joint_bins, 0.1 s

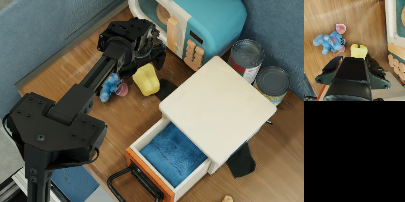R joints 25 23 4 3 55 -58, 343 158 68, 0 3 -100, 98 -18 0, 51. Camera 73 -166 847, 28 31 -91, 74 -67 0

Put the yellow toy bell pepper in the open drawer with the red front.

128 130 125 127 130 128 255
